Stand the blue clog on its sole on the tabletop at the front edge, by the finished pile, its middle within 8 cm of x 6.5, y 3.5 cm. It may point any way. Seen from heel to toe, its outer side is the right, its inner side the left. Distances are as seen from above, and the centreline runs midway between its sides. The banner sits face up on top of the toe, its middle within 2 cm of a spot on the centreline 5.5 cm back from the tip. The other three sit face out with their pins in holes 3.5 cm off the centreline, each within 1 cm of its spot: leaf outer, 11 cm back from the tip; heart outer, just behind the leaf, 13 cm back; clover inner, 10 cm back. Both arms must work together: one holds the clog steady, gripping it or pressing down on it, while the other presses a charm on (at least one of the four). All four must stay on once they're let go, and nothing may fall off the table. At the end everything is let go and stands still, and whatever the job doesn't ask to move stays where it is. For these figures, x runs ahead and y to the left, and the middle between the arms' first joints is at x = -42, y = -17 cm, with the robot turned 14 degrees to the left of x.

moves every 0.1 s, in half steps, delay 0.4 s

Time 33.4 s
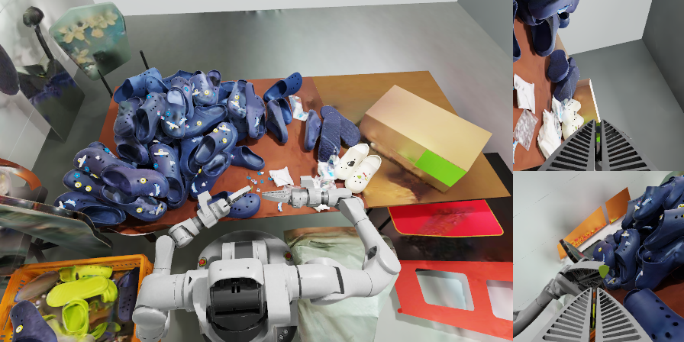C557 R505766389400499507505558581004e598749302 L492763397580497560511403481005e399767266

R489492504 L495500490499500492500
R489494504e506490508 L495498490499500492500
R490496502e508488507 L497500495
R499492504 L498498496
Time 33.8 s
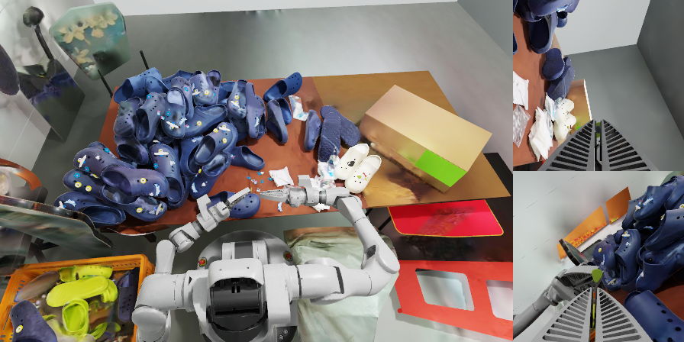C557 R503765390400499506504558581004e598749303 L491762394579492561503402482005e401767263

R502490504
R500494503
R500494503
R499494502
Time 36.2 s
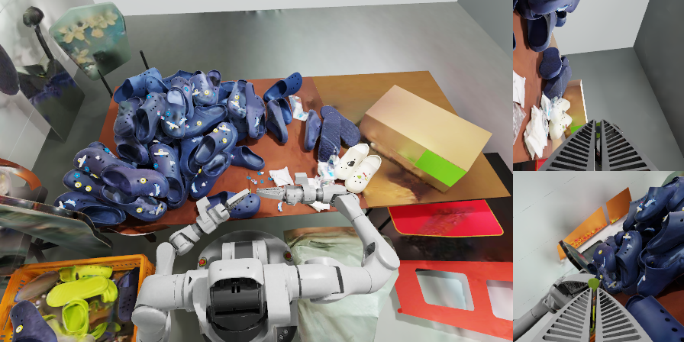C557 R499763391400499506504558582004e598747305 L491762393578489561500402482005e401767261

R490492505503500500500
R490496502
R487498502
R486500501
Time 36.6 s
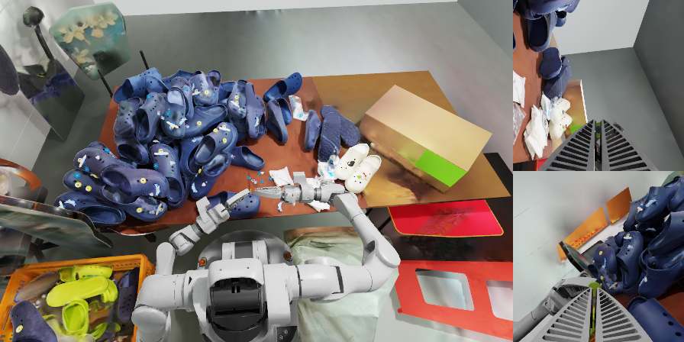C557 R497762392400499506504558581004e599747306 L491762393578489561500402482005e401767261

R487500499
R490502499
R490502499
R490502499
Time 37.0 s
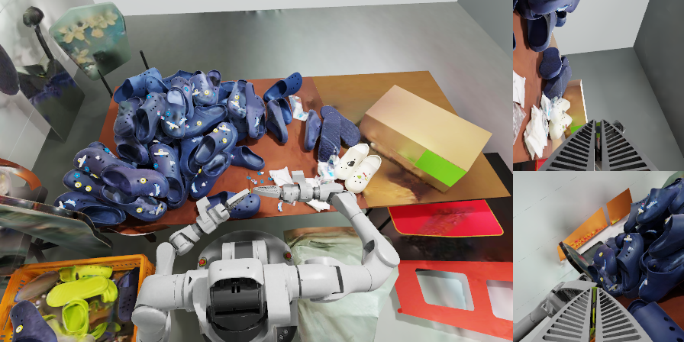C557 R495761392400498506504557582004e598747307 L491762393578489561500402482005e401767261

R490502499
R490504499e503494505
R491504498e503494505
R500500500 L504498498
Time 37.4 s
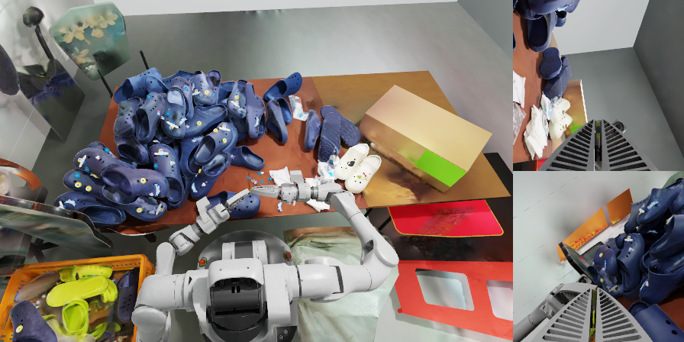C557 R494761393400498506504557582004e598747307 L491762393578489561500402482005e401767261

L504498498
R503502500 L505498497
L507500498
L506500500
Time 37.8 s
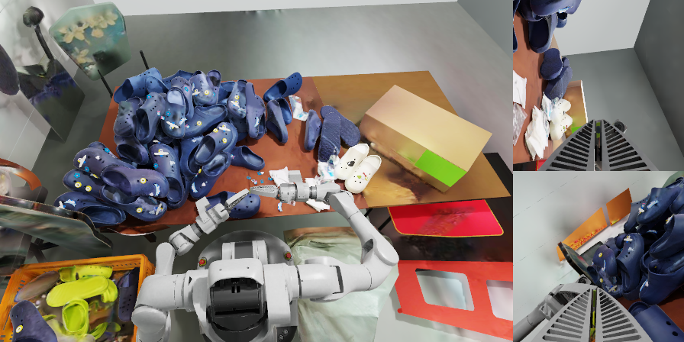C557 R493761393400499507505557582004e598747308 L490762393578489561500402482005e401767261

L504500498
L504500498
R503504497501500498523 L504500498
R504504495501500498523 L504500498
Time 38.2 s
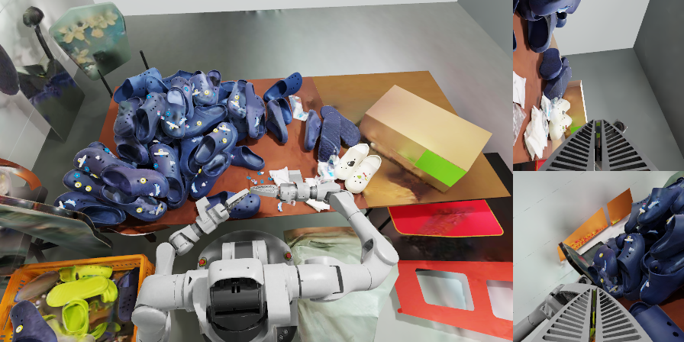C557 R493761393400498506504557582004e598747308 L490762393578489561500402482005e401767261

R504504495501500498514 L504500498
L504500498
R498500499
R496500499
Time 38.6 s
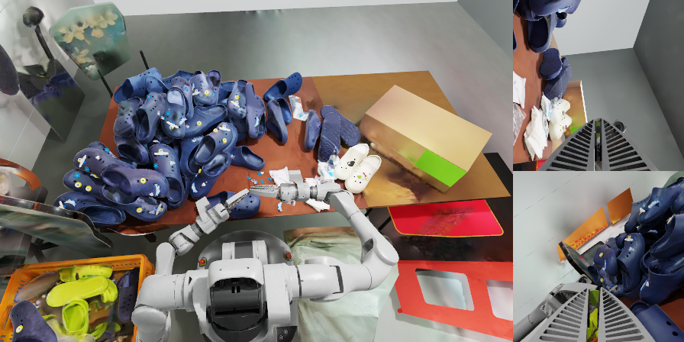C557 R493761393400499506504557582025e598746308 L490762393578489561500402482005e401767261

R494500500
R494498500
R497498500
hold
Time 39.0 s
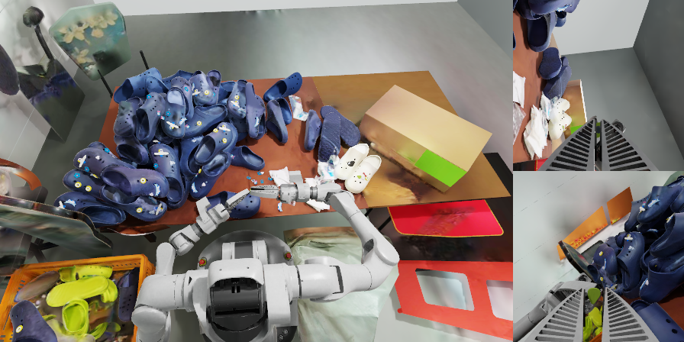C557 R493762392400499506504557582026e598746308 L491762393578489561500402482005e401767261

hold
hold
R497498500500500500492
R497498500500500500492
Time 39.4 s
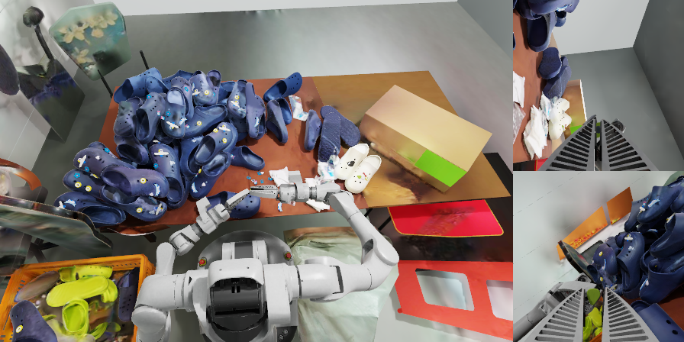C557 R493762392400499506504557582026e598747308 L491762393578489561500402482005e401767261

R500500500500500500486
R500500500500500500488
R500500500500500500489
R502500501500500500493
R502500501500500500493
R500500500500500500493
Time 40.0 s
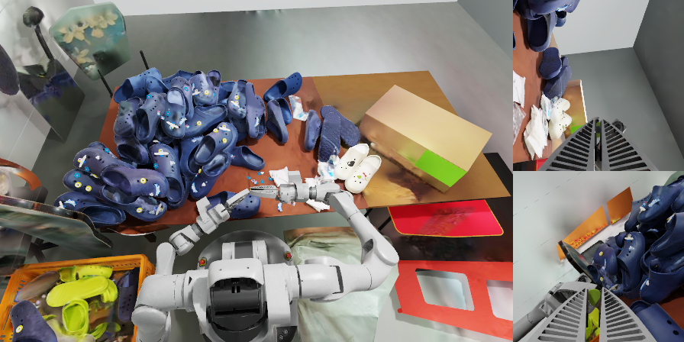C557 R492762392400499506504557582017e598747308 L491762393578489561500402482005e401767261

hold
hold
hold
L500500500500500500514
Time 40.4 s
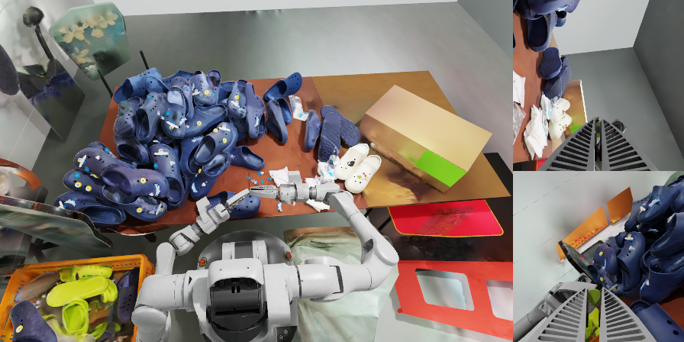C557 R492762392400499506504557582017e598747308 L491762393578489561500402482005e401767261

L500500500500500500509
L500498500500500500506
L500496500
L500496500
L501496498
R517508499508498494490 L489498501505508507500
